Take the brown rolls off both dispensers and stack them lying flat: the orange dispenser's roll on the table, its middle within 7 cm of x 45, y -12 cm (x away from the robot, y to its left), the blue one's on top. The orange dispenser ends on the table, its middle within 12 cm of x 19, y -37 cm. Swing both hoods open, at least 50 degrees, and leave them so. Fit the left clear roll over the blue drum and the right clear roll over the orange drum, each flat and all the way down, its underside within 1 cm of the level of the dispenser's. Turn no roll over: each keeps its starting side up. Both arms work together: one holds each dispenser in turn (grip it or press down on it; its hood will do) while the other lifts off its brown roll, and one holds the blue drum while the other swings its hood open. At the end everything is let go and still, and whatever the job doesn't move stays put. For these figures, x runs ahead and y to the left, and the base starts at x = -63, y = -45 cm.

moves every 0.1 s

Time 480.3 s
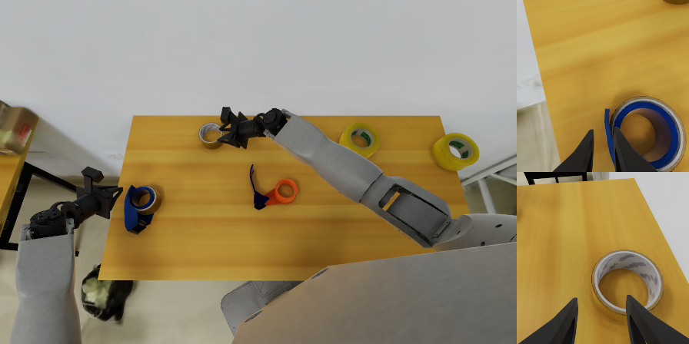C568 R465691357415551510512500599034e584644272 L394688311525571566593500464016e425633178 E471568

R449488449499493500486
R447485450500494501500
R449485454500495501500
R450485453500494500500
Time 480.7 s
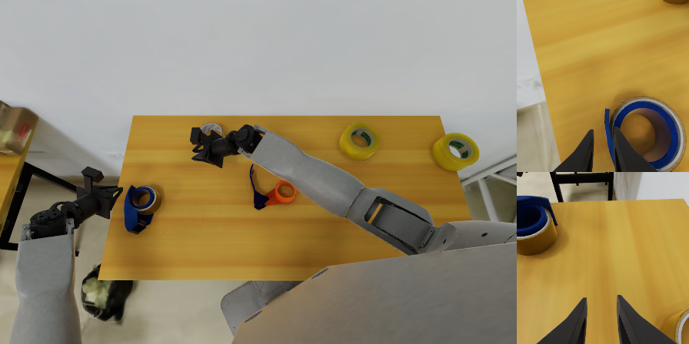C568 R446688336415552502503501600024e576646267 L394688311525571566593500464016e425633178 E471568

R449485453500494500500
R448483454501494500500
R450482457501495500500
R453483459500495500500
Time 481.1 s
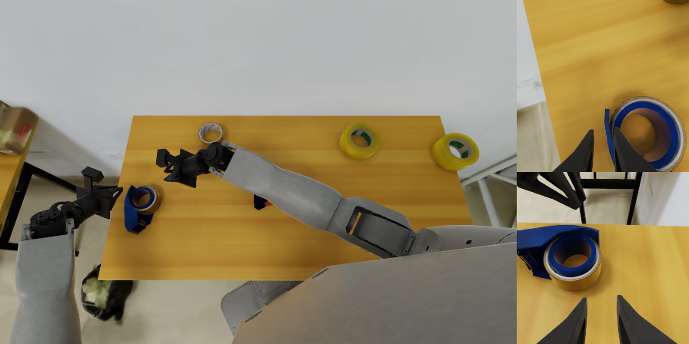C568 R427684317415553495495501600024e565646263 L394688311525571566593500464016e425633178 E471568

R460490467500496501500
R466496474501497501500
R475510486
R481520493
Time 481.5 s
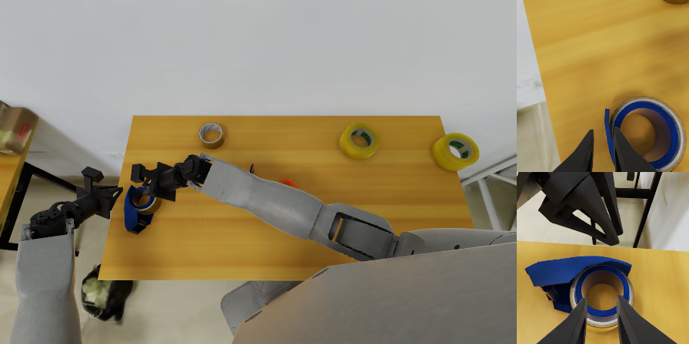C568 R414685308415552492492501600024e556646260 L394688311525571566593500464016e425633178 E471568

R489520498
R493512500
R496504501e497497506
R497498501e499497507
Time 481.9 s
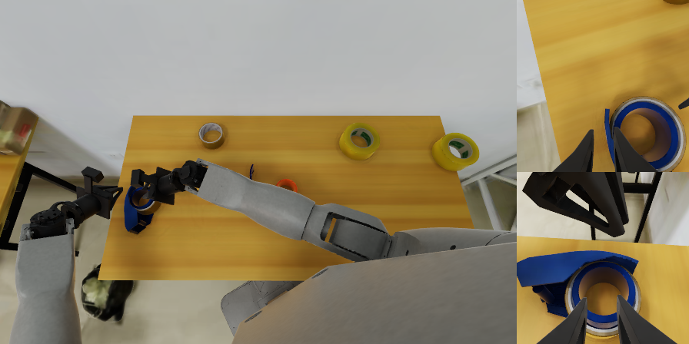C568 R411690307415553493492501600024e553645261 L394688311525571566593500464016e425633178 E471568

R499496502
R502499504
R503500504
R502499503
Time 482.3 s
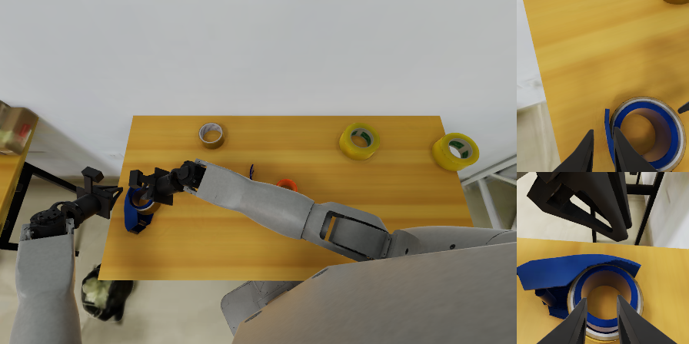C568 R411690307415553492491500600024e553645261 L394688311525571566593500464016e425633178 E471568

R501499502
hold
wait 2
R501503502 L501503502
R502509503499499500500 L503506504
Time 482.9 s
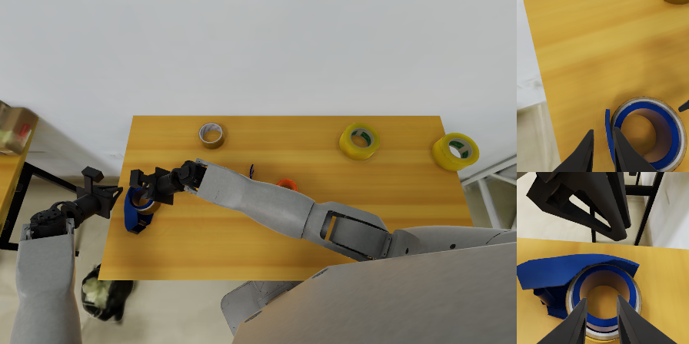C568 R411690307415552492491500600024e553645262 L394688311525571566594500465016e426634178 E471568

R500516503 L505514509
R497521502 L508520512500501499500
R494518500 L508520512
R491513497 L506515510
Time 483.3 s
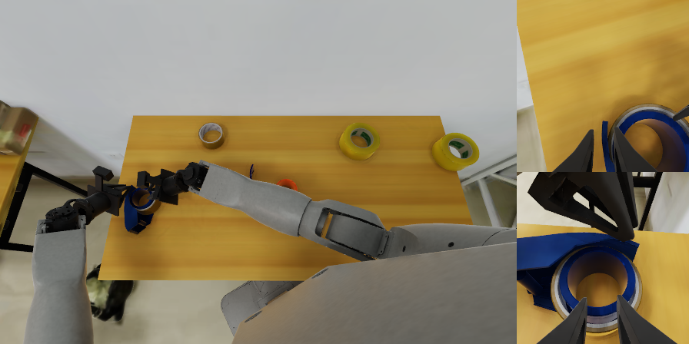C568 R412699309416553492491501600024e551644263 L396696315526571566593499464016e428635183 E471568

R492508497 L502509507
R494506498e496496507 L501507505
R497503498e499497507 L500503503500500500484
R499502499 L501501501500500500484
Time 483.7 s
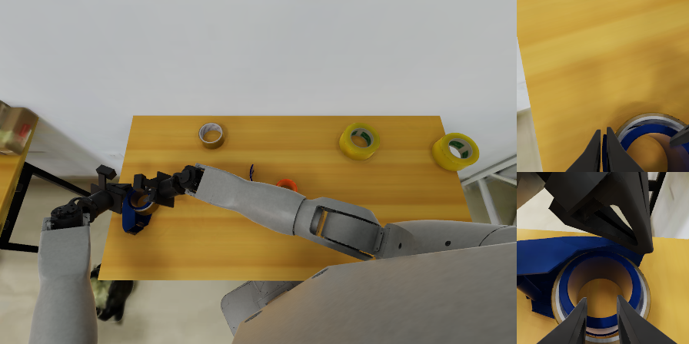C568 R409700307415552491491501600024e549643264 L396698317526570566593500464004e428636185 E471568

R502501503
R502502501
hold
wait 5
L498499499500497500498
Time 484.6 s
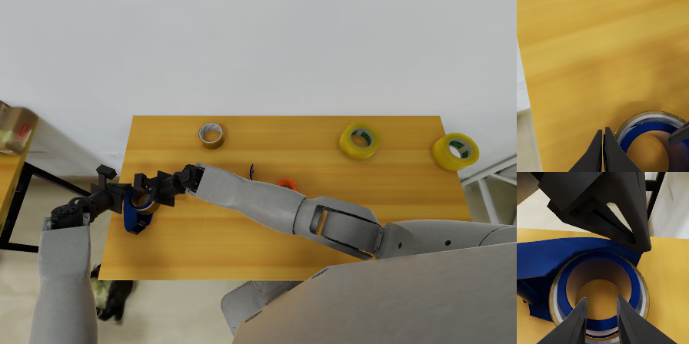C568 R409700308415552491490501600024e549643265 L396698317525570566593500465002e429636185 E471568

R500500500 L495499498500494500498
L488500494500487500498
L483500490500481500498
L480500484500475499498
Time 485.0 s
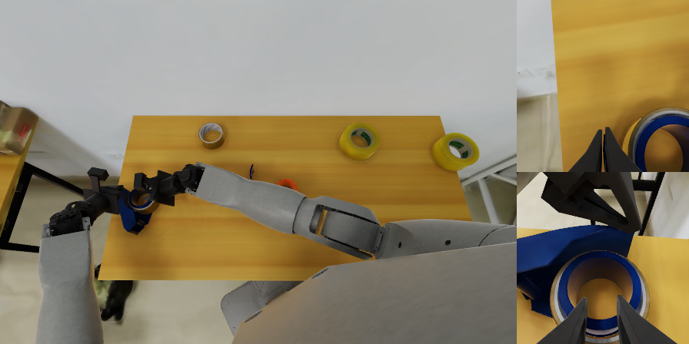C568 R409700308415552491490501600024e548643265 L388698315509571570599501486003e434638182 E471568

L481501479500471499498
Re503498507 L483501475501470498498
Re504498507 L487502474501470498498
R502501501 L491502473501470498498
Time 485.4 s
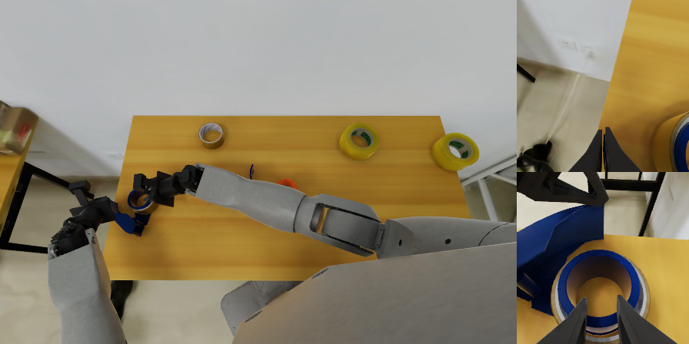C568 R408700308415552491490501600024e549642266 L378698304478570568596501529003e450645179 E471568

R501500502 L494502473500469498498
L499502473501471498498
L500502473501472498498
L503501478501477498498
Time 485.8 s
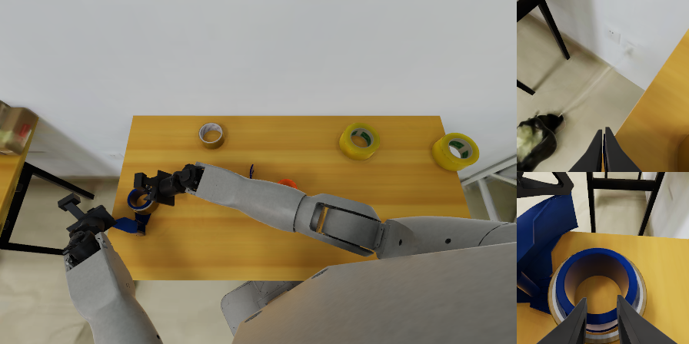C568 R409700308415552492491501600024e549642266 L374698295457570557580501559003e468649182 E471568

L505501482501481498498
L505500490501488499498
Re503498506 L504500495501493499498
R502493499e507499506 L503500499e501499497
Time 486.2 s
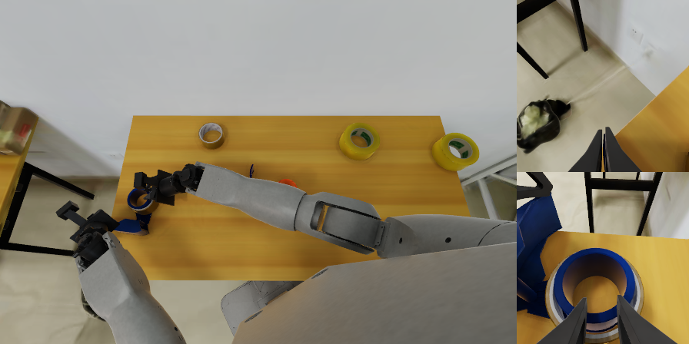C568 R409700309415552493491500600024e549642267 L374698289447570547567501574003e480650187 E471568

R505488499 L502499500e494499493
R513483500 L502499501
R518477499498500501500 L498499498
R521481500497500501540 L497499497
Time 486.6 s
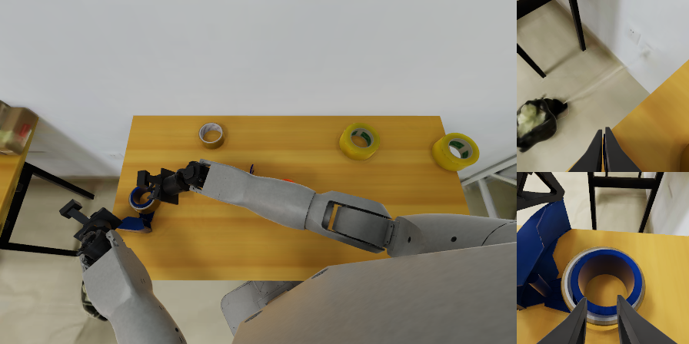C568 R413696308416553491491501600024e555643268 L376698291447570548566499575002e479650186 E471568

R523488502496500500540 L498499498
R512497501497500500540
R502504499498500501532 Le494499493
R492504498499500502521 Le493499493
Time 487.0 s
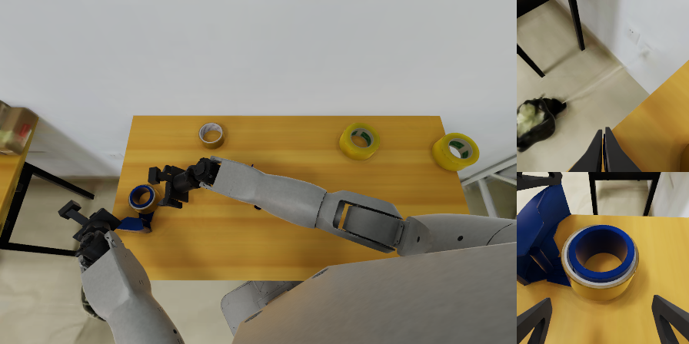C568 R421698310417555490491505599085e561644268 L376698290448570548566498575002e478650185 E471568

R488501496499500502508
R489495496
R490491498
R493490499
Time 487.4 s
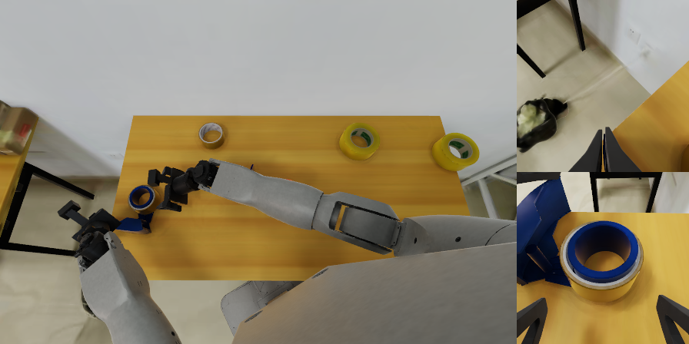C568 R419700309417555489491506599089e560644268 L375698290447570548566499575002e477650184 E471568

R494491499
R494492498
R494492498
R495493499
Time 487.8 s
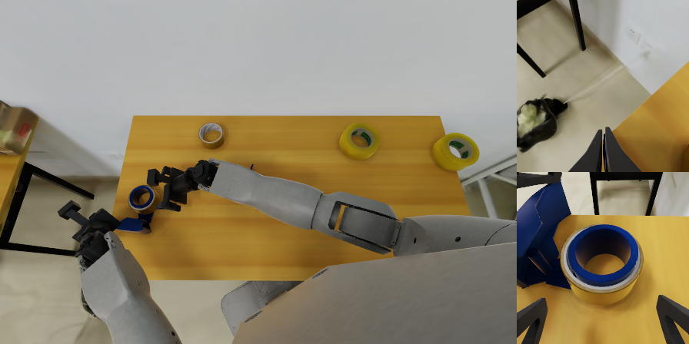C568 R419699309416554489491506599089e559644268 L375698290447570548566499575002e477650184 E471568

R496494499
R498497500
hold
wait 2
R496501499
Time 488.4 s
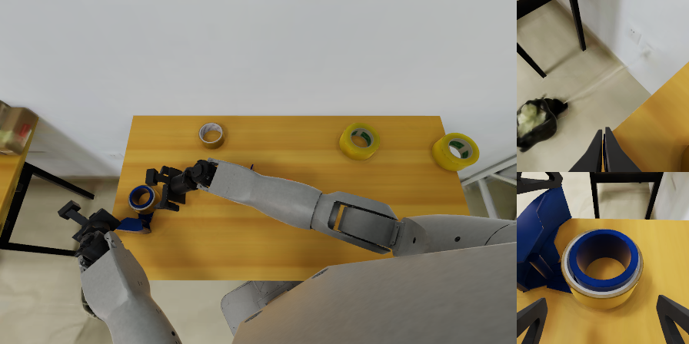C568 R418698309416553489491506599089e559644268 L375698290447570548566499575002e477650184 E471568

R492503498
R486509497
R481514497
R483515498
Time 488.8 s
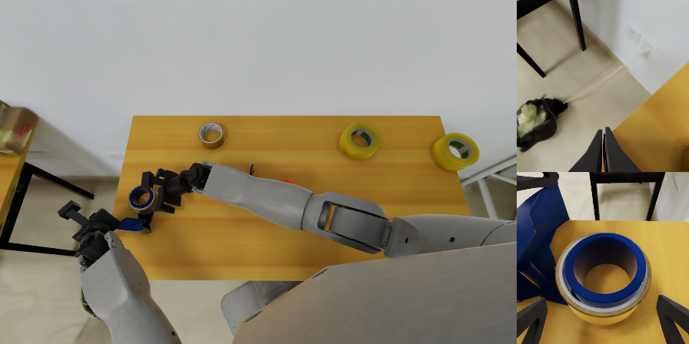C568 R413702308416553489491507599089e553643268 L375698290447570548566499575002e477650184 E471568

R486512498
R491509499
R495508501
R498504501501500500483
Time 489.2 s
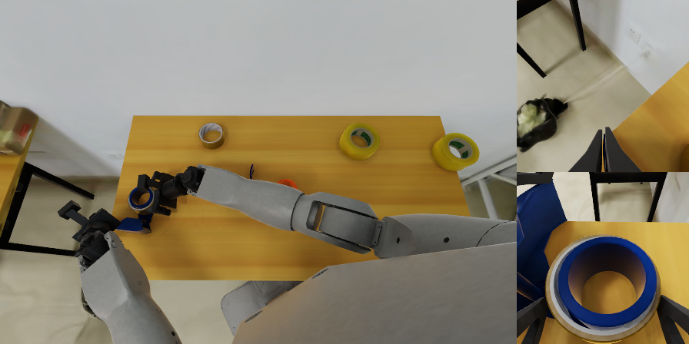C568 R409705308416552489491507599087e548642268 L375698290447570548566499575002e477650184 E471568

R500502500501500500483
R501501499500500500487
R501501499500500500487
R501500500500500500487
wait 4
R500493500
R500486500
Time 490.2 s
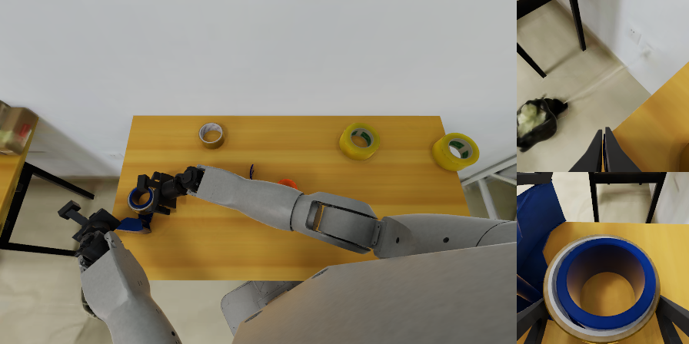C568 R409704307415552490491506599086e548642268 L375698290447570548566499575002e477650184 E471568

R500467500502500500490
R501453500503500500490
R505448505503500501490
R510452509503501501490
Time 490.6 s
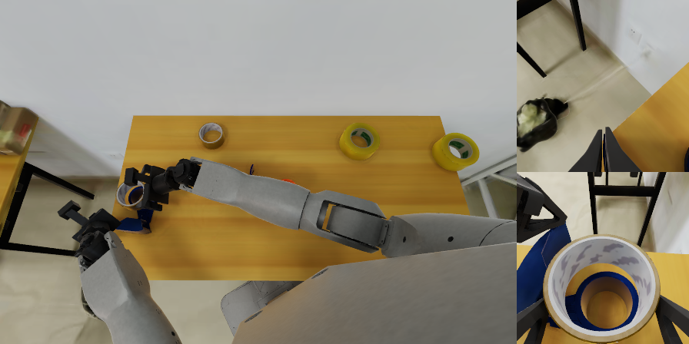C568 R408687308415552491491502600086e553643269 L375698290447570548566499575003e477650184 E471568

R523468524502503500490
R533482535502504500490
R545496549501506499490
R552503555500507498490
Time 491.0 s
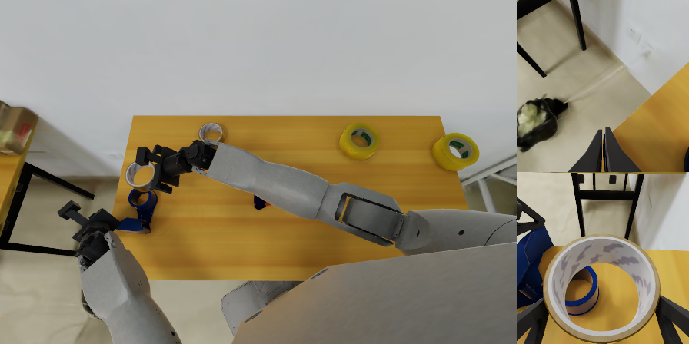C568 R420680322414551498497500600086e563643273 L375698290447570548566499575003e477650184 E471568

R554504556499507499490
R553502555500506499490
R551501555500506499490
R550500555500506500490
